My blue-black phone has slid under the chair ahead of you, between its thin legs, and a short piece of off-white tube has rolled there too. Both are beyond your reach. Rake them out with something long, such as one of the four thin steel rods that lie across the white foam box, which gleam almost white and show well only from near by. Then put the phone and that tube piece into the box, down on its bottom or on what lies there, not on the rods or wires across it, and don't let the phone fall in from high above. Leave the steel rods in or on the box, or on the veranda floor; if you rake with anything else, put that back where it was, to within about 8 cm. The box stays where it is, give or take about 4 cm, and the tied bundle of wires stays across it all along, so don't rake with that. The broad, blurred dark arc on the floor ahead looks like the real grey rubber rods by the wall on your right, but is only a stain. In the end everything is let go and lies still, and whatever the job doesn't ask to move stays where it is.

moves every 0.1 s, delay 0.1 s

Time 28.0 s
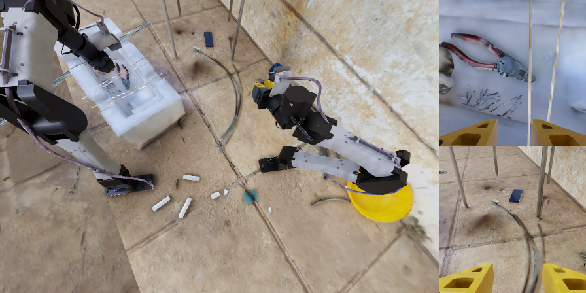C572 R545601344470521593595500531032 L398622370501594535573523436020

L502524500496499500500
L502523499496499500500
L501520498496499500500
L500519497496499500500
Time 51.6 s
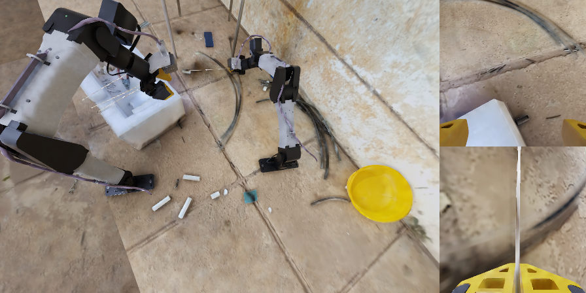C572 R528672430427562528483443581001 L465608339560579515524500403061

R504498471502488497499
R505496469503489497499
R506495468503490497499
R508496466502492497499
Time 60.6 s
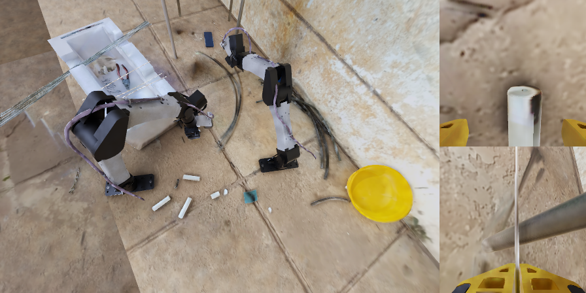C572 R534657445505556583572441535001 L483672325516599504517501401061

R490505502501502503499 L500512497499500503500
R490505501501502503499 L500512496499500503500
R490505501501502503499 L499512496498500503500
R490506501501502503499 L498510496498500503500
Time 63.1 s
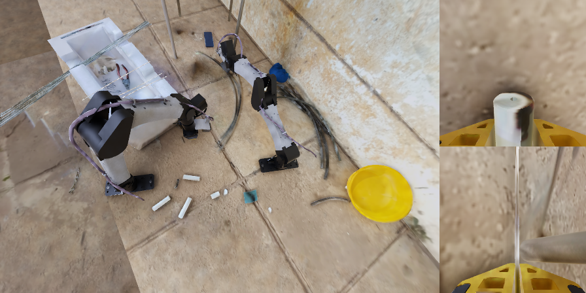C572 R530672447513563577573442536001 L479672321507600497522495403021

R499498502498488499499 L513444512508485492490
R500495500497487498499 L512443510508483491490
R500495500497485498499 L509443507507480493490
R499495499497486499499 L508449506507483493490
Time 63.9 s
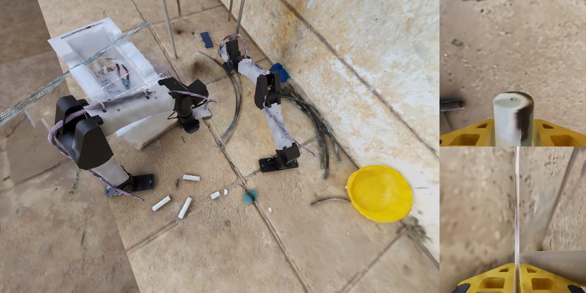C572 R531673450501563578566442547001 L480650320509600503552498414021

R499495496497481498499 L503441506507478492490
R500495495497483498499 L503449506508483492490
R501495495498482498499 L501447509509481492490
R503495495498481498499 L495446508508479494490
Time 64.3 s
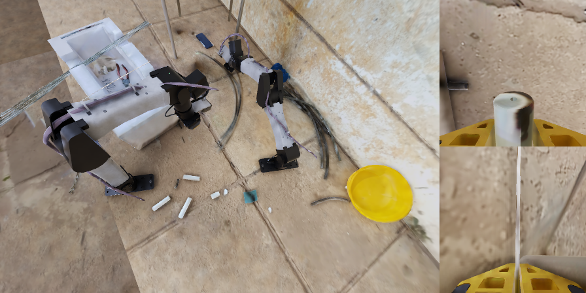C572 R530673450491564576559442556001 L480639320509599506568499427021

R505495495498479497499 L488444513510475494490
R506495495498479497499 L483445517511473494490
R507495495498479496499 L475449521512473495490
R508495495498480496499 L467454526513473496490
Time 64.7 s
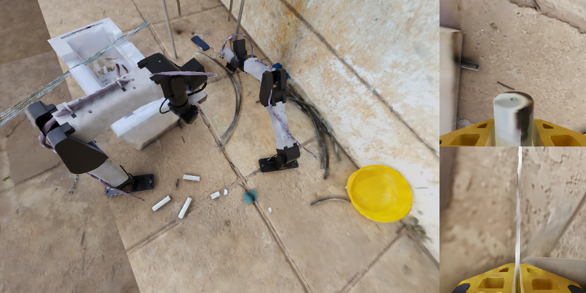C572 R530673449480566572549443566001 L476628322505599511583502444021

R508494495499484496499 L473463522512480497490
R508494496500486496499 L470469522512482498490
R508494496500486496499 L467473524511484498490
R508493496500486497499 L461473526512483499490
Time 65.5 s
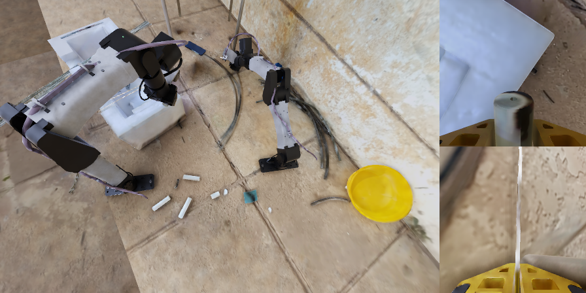C572 R532673449467567566534444575001 L457622335495597523596510476021

R502495496501488497499 L467484517510489502490
R501496495501488498499 L464484519510488502490
R500496495501486498499 L456484523511485502490
R498497495501488499499 L465484517509489502490
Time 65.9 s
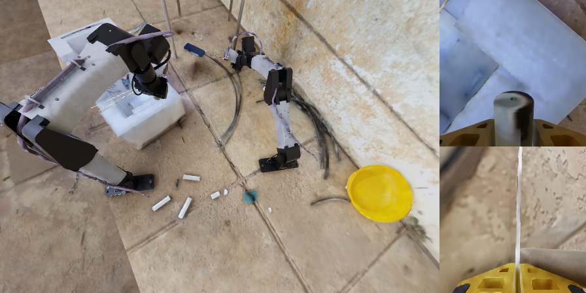C572 R533672449464568564529443577001 L447622342489596527598514488021

R496498494501487499499 L466485516509489503490
R495499493500486500499 L464485518510488503490
R494499492500485500499 L457485523510485503490
R494501493500487500499 L466486516508488503490
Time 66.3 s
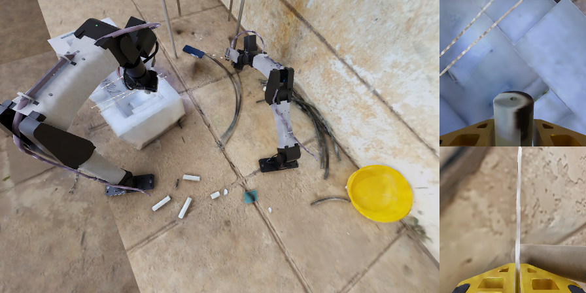C572 R534671448460568562522442578001 L435621348482594531598518503021

R493503493500487501499 L467487518508489503490
R493504492499487501499 L465488523509488503490
R494504492499486501499 L458488528509485504490
R494504492499488501499 L468488522508489504490
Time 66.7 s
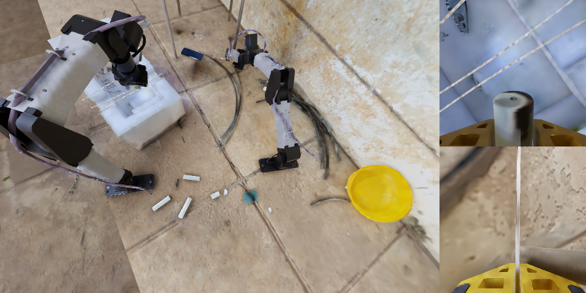C572 R533670448457568559516441579001 L426621352477592532597520514021

R494505492500488502499 L469486523509489504490
R494506491499488502499 L465484524510488504490
R494506490499487502499 L457485529511485505490
R495506491499488502499 L466486521509488504490
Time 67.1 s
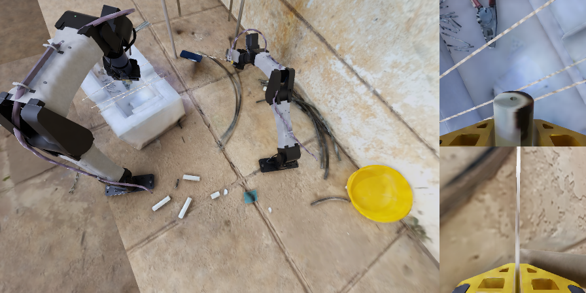C572 R533670447453568556511441580001 L415621359469589532593522528021

R495506491499488501499 L467486521508488504490
R495506490499488501499 L465484524509487504490
R495505490499487501499 L457484528510484505490
R495506491499489501499 L466486520509488505490
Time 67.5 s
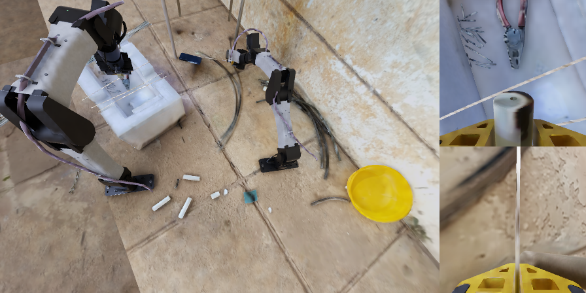C572 R532670446450568553506442581001 L405621365462587531589524540021

R495506491500489502499 L466485520509488505490
R496507489499489502499 L463483522509487505490
R496507488499488502499 L455484526510484505490
R496508488498489502499 L464487517508487505490
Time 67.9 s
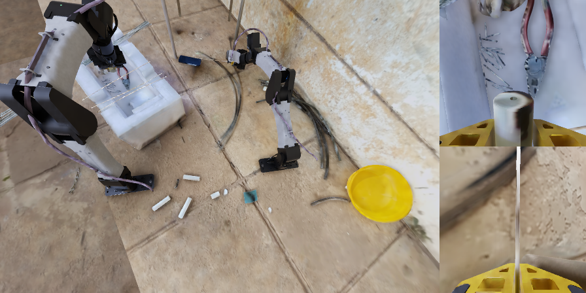C572 R532670445447568551501441581001 L395621372456584531582524551021

R496508487498489502499 L466493515506488505490
R496507487499489501499 L465496518506488505490
R496507486499488501499 L462499521505487504490
R496507484498488501499 L467512515501489503490
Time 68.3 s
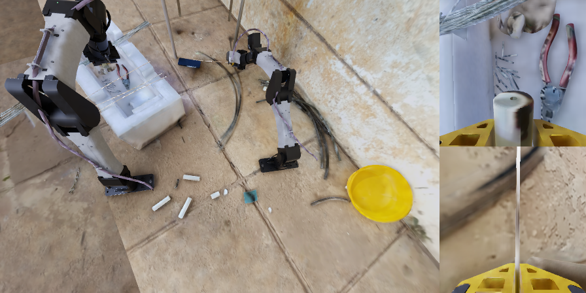C572 R532670444444568548497441580001 L386624377450582528575525561021

R497507483498488501499 L476521509498491502490
R497506484498488501499 L484521505497494502490
R498506483498488501499 L488523505496496501490
R498505482499488501499 L489525503495497501490
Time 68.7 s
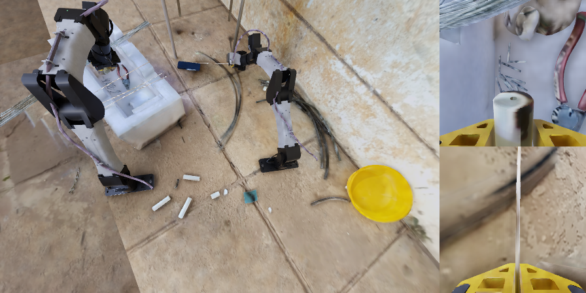C572 R531670442442568544493442581001 L383634379449584519572529563021

R499504484500489501499 L490524502496497501490
R499502483500490501499 L491523501496498500490
R500496486502490500499 L491522501497498500490
R500493487502491499499 L491522500497498500490
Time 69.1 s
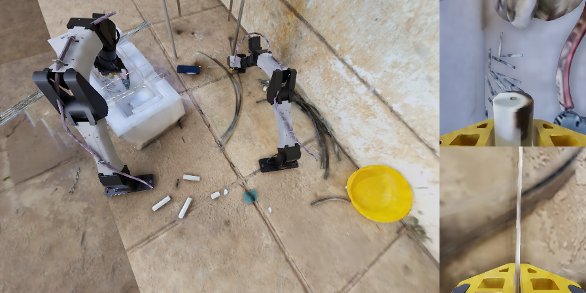C572 R531673438438568539489443582001 L382643379450585513572533561021

R501493488502492499499 L492521500497498500490
R501493488501493499499 L493515500
R501493487501493499499 L493511500
R501493488501493499499 L493509500
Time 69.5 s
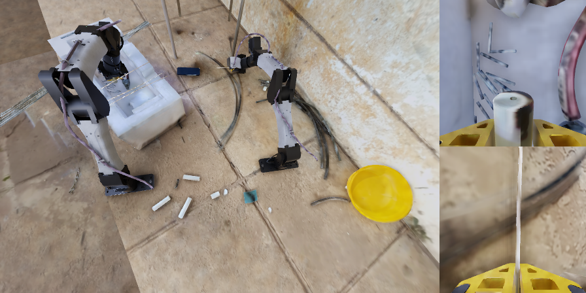C572 R531673437437568537486443581001 L382650379450586510572535560021

R502493488501493499499 L493508500
R502493488502493499499 L493506500
R502492487501493500499 L493506500
R502493487501493500499 L493507500
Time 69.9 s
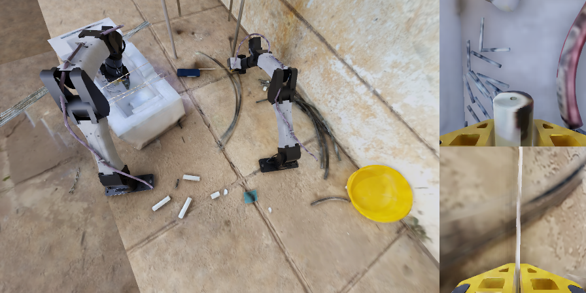C572 R531673436436568536484443580001 L382653379450586510572535560021

R502493489501494500499 L493503500
R502493489501495500499 L493500500
R502493490501495500499 L494500499
R502493491501495500499 L494500500
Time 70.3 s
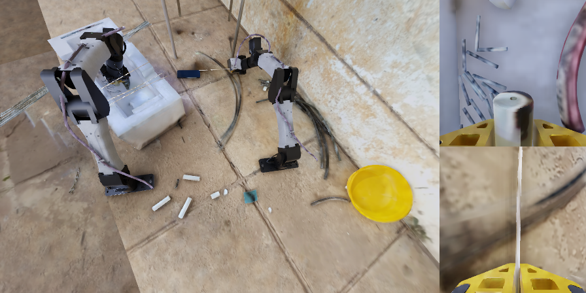C572 R531673435436568535483443580001 L381654379449586510572535560021

R502493493501496500499 L495500499
R502493494501496500499 L497500499
R501493496 L498499499
R500493499
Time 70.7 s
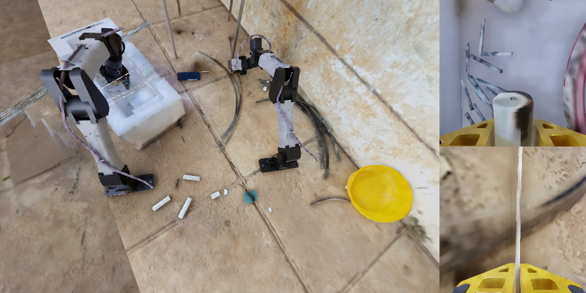C572 R532673433435569533480443580001 L380654379449586510571535561021

R500494500
R499495501
R499495501
R499495501
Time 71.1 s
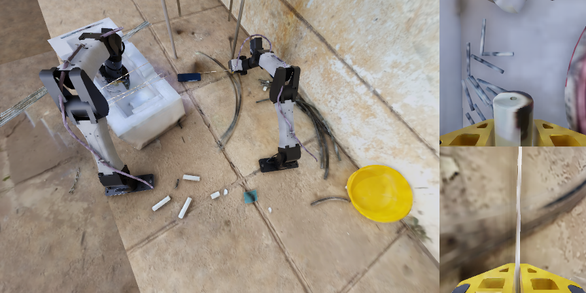C572 R532672433435569532479443579001 L380654379449586510571535561021

R499495501
R499496501
R499496501
R499496501
R499497501
R500497501
R499497501
R499497501
R500498501
R499498501
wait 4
L501499500500500500514
L500499500500500499513
L500499500500500500511
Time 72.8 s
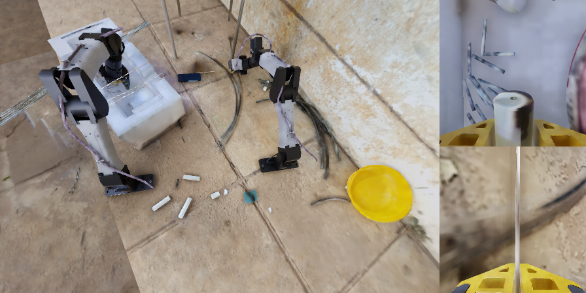C572 R532672433435569532479443579001 L379654379449585509570536562033

L504501502
L504501502
L502501502
R501500498500499500499 L503486501502501500500
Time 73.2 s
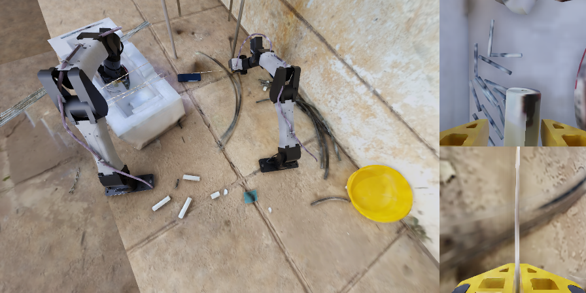C572 R531672433434568533479442579001 L379654379449585509570536562033

R501501496500498499499 L505472500505501500500
R502501494500497499499 L507457501508500501500
R502501495500497499499 L506457502508500501500
R502502493500496500499 L506447505512500503500
R503504491500495500499 L506440507514500504500
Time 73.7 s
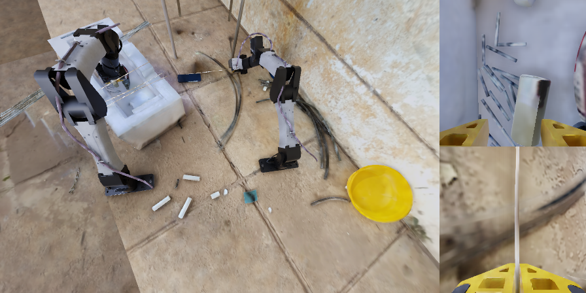C572 R531671433434568532478442579001 L381650377450586509571534561033

R504504488500494499499 L506433505514500504500
R504506489499495499499 L504443506513499504500
R505509486499494499499 L506444503513501504500
R507512485498494499499 L510445499512504504500
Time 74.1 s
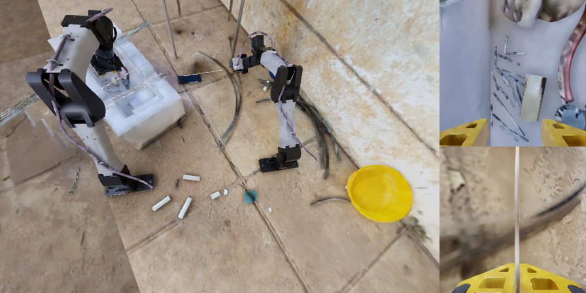C572 R531669431432567530475441576001 L383637378450585517572529563033

R508512483498494499499 L513441497512506504500
R510510481498493498499 L520445492511512502506
R511509478499492498499 L526454487508518501506
R513509475499492498499 L530469484504523500506
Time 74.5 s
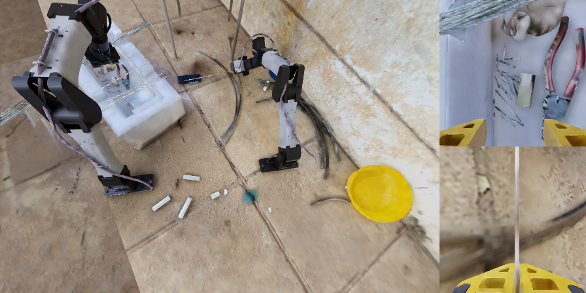C572 R533670427431568525470442576001 L388625377451583529576524561037

R514510473499492499499 L532480485501526499500
R514511471499493499499 L533487485500527499505
R515511470499493499499 L533488485500527499500
R515510469500494499499 L534487484501528499505
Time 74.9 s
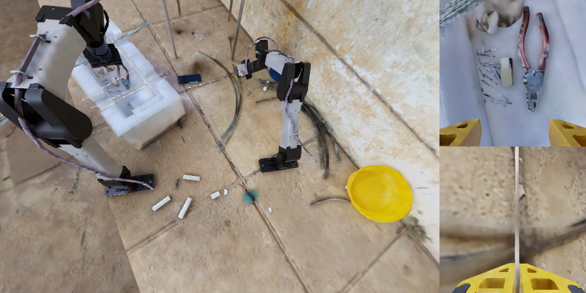C572 R537670418430568519464443574001 L399620371465584541590519538045

R516509469501496499499 L535485485501528499500
R517509467501497499499 L535485485501528499506
R518509465 L535486486502528499500
R518510463499499498499 L535487485502528498505
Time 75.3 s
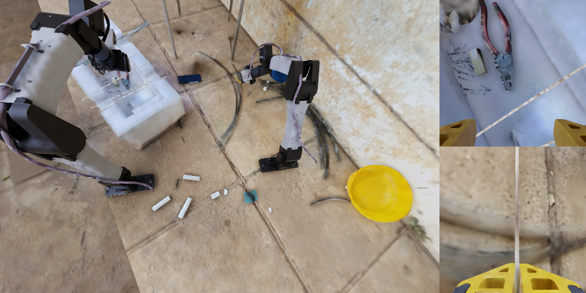C572 R541669409429568518462441571001 L409618366480585549598516513052

R519511462 L535487484502528498500
R519512460499501498499 L535487485503528498505
R520513460499502499499 L536487485503528498500
R520513458498503499499 L536487484503529497506
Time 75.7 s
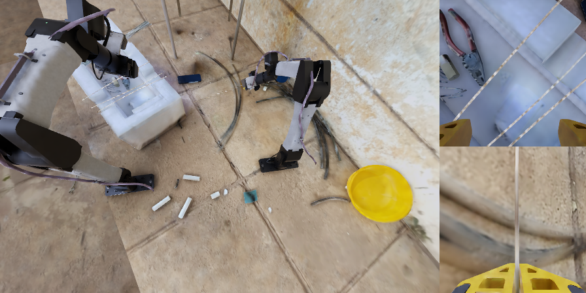C572 R546669399430568519462441571001 L418617362494586551599512491057

R519513457497503499499 L536487484503529497500
R519513455497503499499 L536488483502529497506
R519513455498503499499 L537489482502529497500
R519514454498504499499 L537489481502529497505
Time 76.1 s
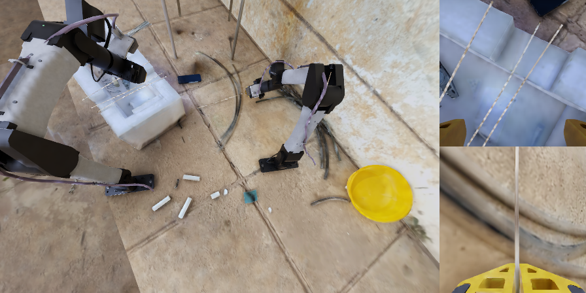C572 R553669385431568523465440572001 L429615357514585550592507461065

R518514453497504499499 L537489480503528497500
R517514451496505499499 L537488480503528497505
R516514451497505499499 L536488480503528497500
R512513464497503499499 L526489486503521498500
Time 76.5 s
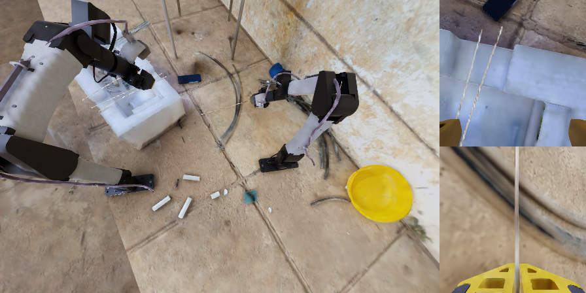C572 R558669374432568526468440573001 L439614352528585544581504441071

R511514464496504499499 L526486487504521497500
R512515460496505499499 L528485487505522496500
R510515463496504499499 L524484490505518497500
R511514463496505499499 L526483490505520496507
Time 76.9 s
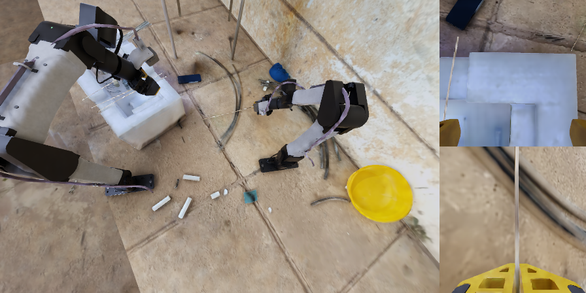C572 R562668362433568530472440574001 L447614347540585535566500425071

R511514460496506499499 L527482490505521496507
R509515463495505499499 L524484493505518496500
R508514467496505499499 L524487494505518496500
R508515469495505499499 L523491494503518497500
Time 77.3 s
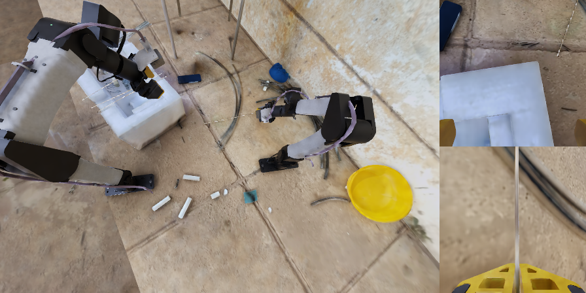C572 R565668354435568534475439575001 L453611343548582530553500415078

R507515468495505499499 L524491494503517497500
R506515474495504499499 L520492497503514497500
R505516475494504499499 L518492498503513497508
R504517476493503499499 L516492498503512498508
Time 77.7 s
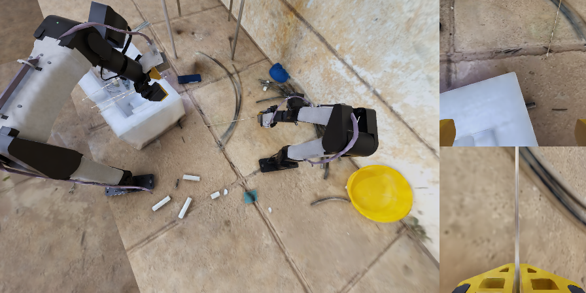C572 R566668348436567537477437574001 L458610341554581523541499409082

R503517477493503499499 L516492499503511498500
R503517478493503499499 L515492499503510498500
R504517477492503499499 L514492499503510498500
R504517477492503500499 L514493499503510498500
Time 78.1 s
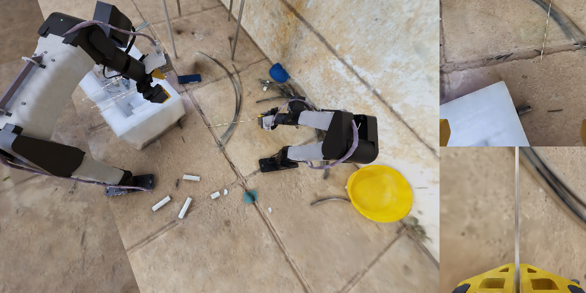C572 R567667346437567538478437574001 L461610339556581519534499406085

R504517478493503499499 L514493499503509497500
R502517481493502499499 L511494500502507498500
R501516484493502500499 L508494501502505498500
R501517485493502500499 L507494503502504498500
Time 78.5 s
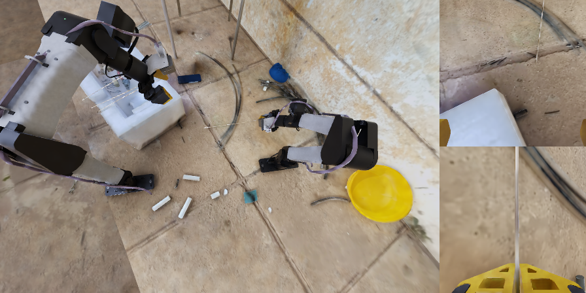C572 R568667344437567539479437575001 L463609338558580515528498404085

R501517485493501500499 L506495503502503499500
R501517486493501500499 L506495503502503499500
R501516486493501499499 L505495503502502499500
R500514488494501499499 L504496502
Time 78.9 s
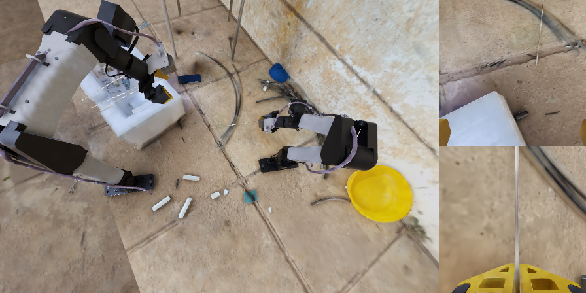C572 R568669342437568538480438576001 L464609339558580515526499404085

R501510492495501499499 L503498502
R501508496497501499499 L502499501
R502506498
R502504498
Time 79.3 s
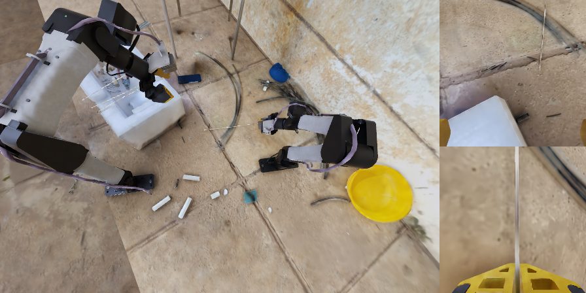C572 R567671340437569535482442579001 L465608339559579515525500403085

R502502500
R502501501
R502501501
R502501502
R502500501
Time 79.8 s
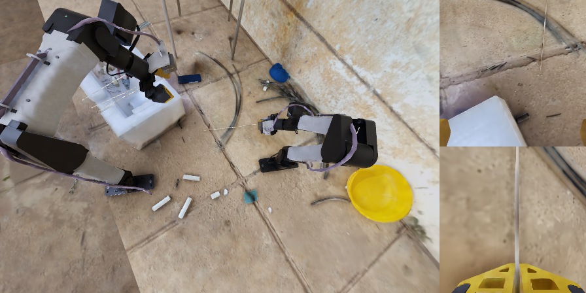C572 R567671339437569535482442580001 L465608339559579515525500403085

R502500501
hold
hold
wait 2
R499484513500505504499
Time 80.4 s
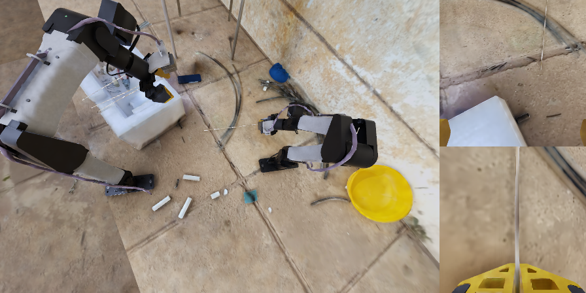C572 R567671339437569536481442579001 L465608339559579515525500403085

R496468524499511509499
R491465537499511511499
R484467544499509512499
R477475542497505513499
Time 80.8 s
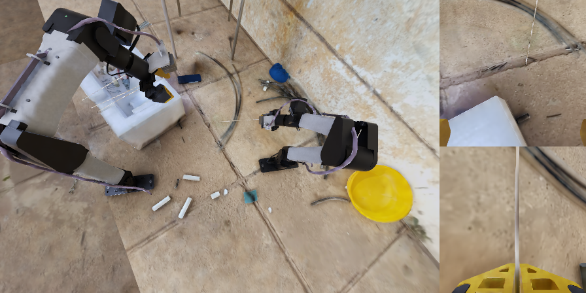C572 R568665349440567543489439579001 L465608339559579515525500403085

R474483539495503512499
R473487540495501511499
R472489541496499509499
R472490542497498508499
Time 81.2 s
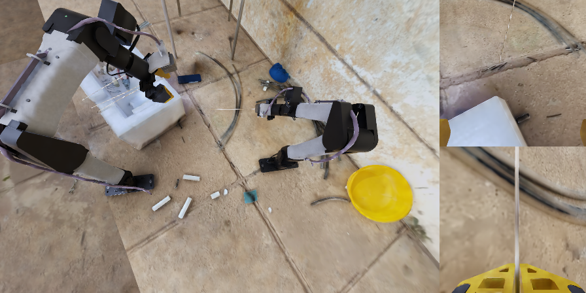C572 R562664361439567543492441580001 L465608339559579515525500403085

R471490542498497508499
R471490542498497508499
R470490541498497508499
R470490541498497508499
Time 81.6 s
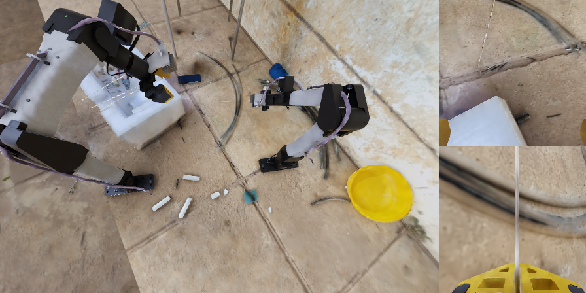C572 R556665375438567541491442581001 L465608339559579515525500403085

R469491541498497508499
R469491541498496508499
R468492539498496507499
R468493537497496507499
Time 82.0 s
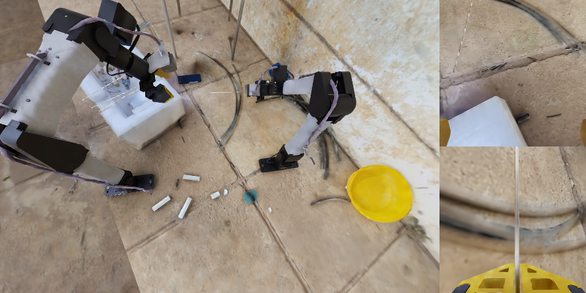C572 R551664388436565541489440579001 L465608339559579515525500403085

R468494536496496507499
R468495537496496507499
R468494537496496507499
R467494537497495507499
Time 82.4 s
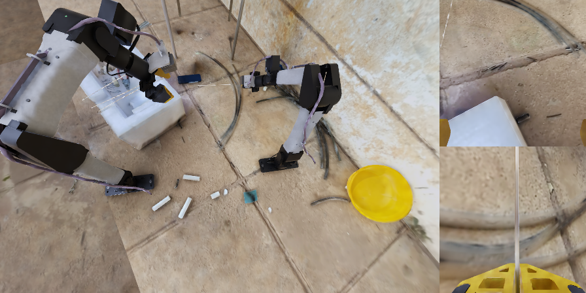C572 R544665403435566539487441579001 L465608339559579515525500403085

R467494536497495507499
R467495535497495507499
R467495535497495507499
R466495535497495508499
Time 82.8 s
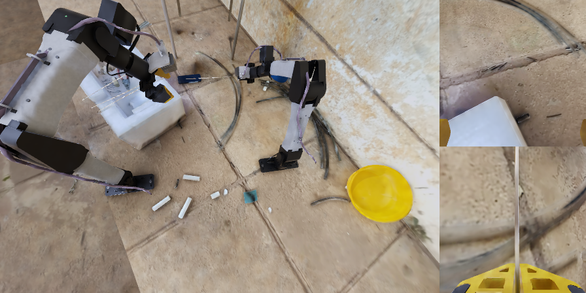C572 R538665416434566537485441579001 L465608339559579515525500403085

R467496532497495508499
R471496520496496508499
R473496514496496507499
R473495512496495507499
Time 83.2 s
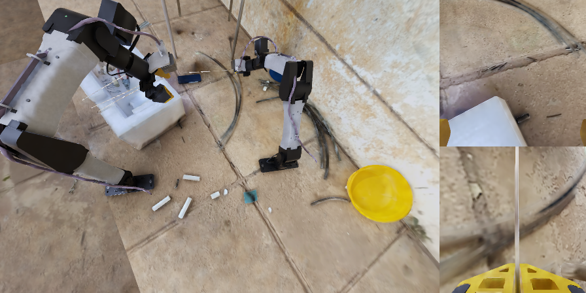C572 R533665427434566536484441579001 L465608339559579515525500403085

R473495513497495508499
R475497510497496508499
R476498505496496507499
R477497502495496507499
